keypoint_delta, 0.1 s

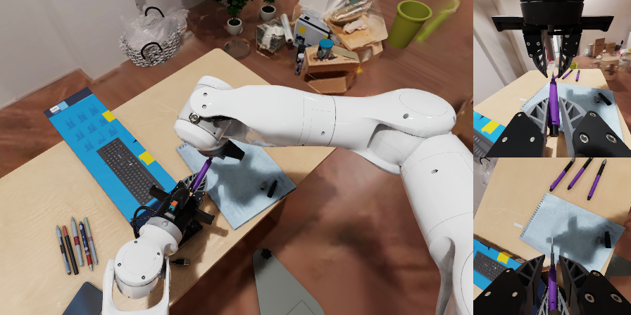R -58 615 391, -4 94 33, 89 18 -42, 27. L -84 632 336, 36 27 90, 90 18 -41, 14. Camera 763, 0 85 53, 100 0 0

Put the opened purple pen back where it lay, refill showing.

R490504478496498501505500498 L500500500488498506513503494
